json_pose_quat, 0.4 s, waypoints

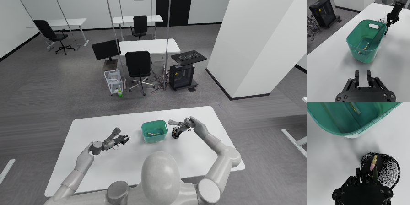R 517 -182 96, 12 33 -94, 93 -36 -1, 5. L 429 259 233, 55 -67 -50, -77 -64 0, 19. Camera -74 37 1202, 68 -1 -73, -3 -100 -1
{"right": {"position": [0.517, -0.182, 0.096], "rotation": [0.103, -0.811, -0.558, -0.145], "gripper": 0.005}, "left": {"position": [0.429, 0.259, 0.233], "rotation": [0.214, 0.783, -0.368, 0.453], "gripper": 0.019}}

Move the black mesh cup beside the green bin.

{"right": {"position": [0.517, -0.182, 0.094], "rotation": [0.106, -0.811, -0.557, -0.143], "gripper": 0.027}, "left": {"position": [0.429, 0.258, 0.233], "gripper": 0.020}}
